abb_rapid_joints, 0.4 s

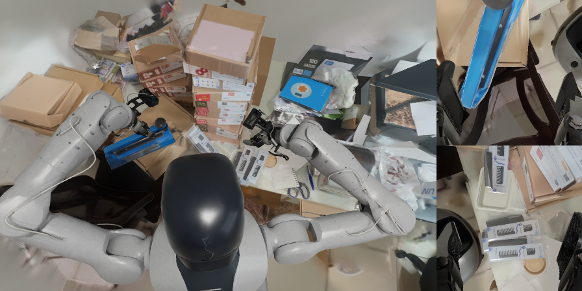R joints -103 12 125 -125 16 -11 49, 396 -191 397, 44 58 -68, 79 -61 0, 94. L joints 112 47 -133 -98 -34 -11 -69, 441 215 436, 23 -13 -96, -73 -68 -9, 86. Camera 24 -40 1273, 35 -2 -94, -9 -100 -1
T_ROB_R: MoveAbsJ [-102.6,11.6,124.9,-124.9,16.1,-10.6,48.8], vmax, fine, tool0;
T_ROB_R: g_MoveTo 94.3;
T_ROB_L: MoveAbsJ [112.0,47.4,-133.2,-98.4,-34.1,-10.7,-68.9], vmax, fine, tool0;
T_ROB_L: g_MoveTo 85.9;

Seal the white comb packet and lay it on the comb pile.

T_ROB_R: MoveAbsJ [-109.6,22.9,126.7,-128.2,18.4,-1.8,36.8], vmax, fine, tool0;
T_ROB_R: g_MoveTo 93.8;
T_ROB_L: MoveAbsJ [114.9,50.6,-134.0,-93.9,-34.5,-15.4,-70.4], vmax, fine, tool0;
T_ROB_L: g_MoveTo 85.3;
